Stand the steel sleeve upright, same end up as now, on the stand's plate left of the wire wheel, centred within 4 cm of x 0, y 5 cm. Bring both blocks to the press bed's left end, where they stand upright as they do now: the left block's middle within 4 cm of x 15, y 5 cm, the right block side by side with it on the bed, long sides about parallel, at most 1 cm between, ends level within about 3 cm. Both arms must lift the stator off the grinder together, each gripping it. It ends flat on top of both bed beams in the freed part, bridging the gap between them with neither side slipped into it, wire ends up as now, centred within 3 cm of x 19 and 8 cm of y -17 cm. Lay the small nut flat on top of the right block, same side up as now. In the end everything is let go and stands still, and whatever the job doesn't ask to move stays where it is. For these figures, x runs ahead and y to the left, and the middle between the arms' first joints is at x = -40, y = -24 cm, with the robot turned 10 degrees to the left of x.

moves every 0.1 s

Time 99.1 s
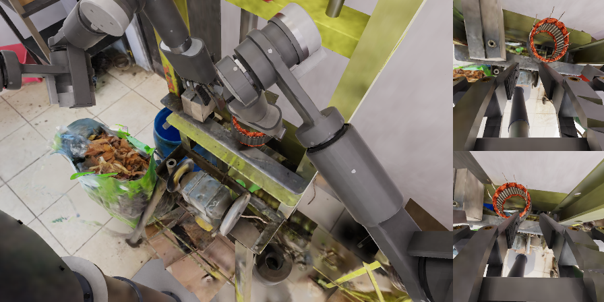C559 R523630345523587543585503448034e562586261 L494630363527595513585483450033e416602376

hold
hold
hold
hold
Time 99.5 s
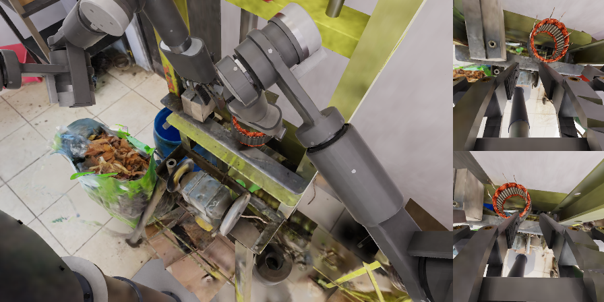C559 R523630345523587543585503448034e562586261 L494630363527595513585483450033e416602377

hold
hold
hold
hold
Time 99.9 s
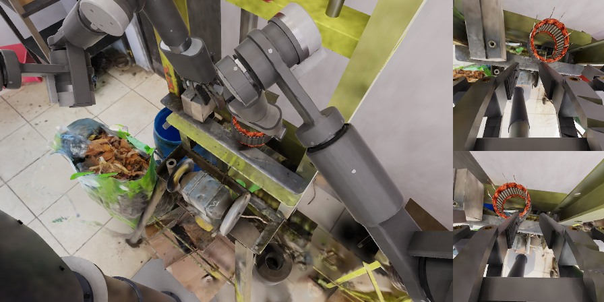C559 R523630345523587543585503448034e562586261 L494630363527595513585483450033e416602377

hold
hold
hold
hold
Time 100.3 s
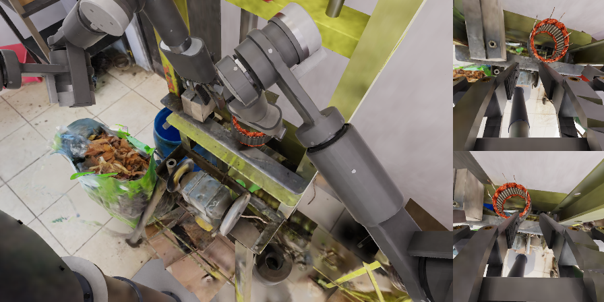C559 R523630345523587543585503448034e562586261 L494630363527595513585483450033e416602377

done
